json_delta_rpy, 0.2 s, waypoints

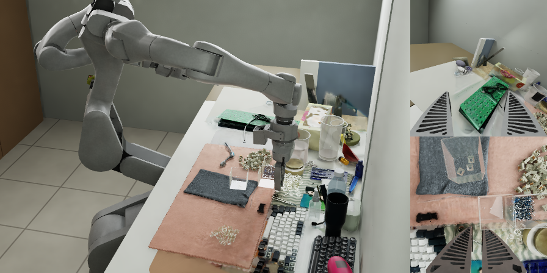R 356 -323 27, 0 0 -100, 45 89 0, 20. L 207 250 165, 92 -2 -39, 12 -94 32, 119. Base. Camera -75 -1878 1071, 10 87 -48, 99 -12 0

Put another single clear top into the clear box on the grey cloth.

{"right": {"position": {"x": -0.3, "y": 1.2, "z": -2.8}}, "base": {"forward": -0.2, "left": 0.1, "turn_left": 0.0}}
